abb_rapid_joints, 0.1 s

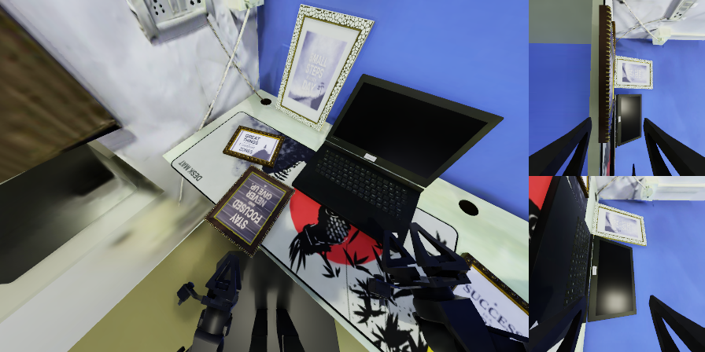R joints 31 67 53 -122 86 -38 69, 282 -265 139, 100 9 0, 0 0 100, 73. L joints -42 -25 -37 102 79 -35 36, 235 111 30, 97 -23 0, 0 0 100, 59. Torso joints 80. Base. Camera 219 25 495, 50 1 -86, 0 -100 -1
T_ROB_R: MoveAbsJ [31.0,66.6,53.2,-122.4,85.9,-37.5,68.8], vmax, fine, tool0;
T_ROB_R: g_MoveTo 73.4;
T_ROB_L: MoveAbsJ [-42.2,-25.3,-37.0,102.0,79.4,-35.1,36.1], vmax, fine, tool0;
T_ROB_L: g_MoveTo 59.2;
Set_torso [80.0];
Set_base [0.0,0.0,0.0];

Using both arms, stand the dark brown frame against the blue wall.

T_ROB_R: MoveAbsJ [31.0,66.4,53.2,-122.4,85.9,-37.5,68.8], vmax, fine, tool0;
T_ROB_R: g_MoveTo 74.5;
T_ROB_L: MoveAbsJ [-41.5,-23.6,-36.7,97.3,78.8,-38.6,36.2], vmax, fine, tool0;
T_ROB_L: g_MoveTo 60.3;
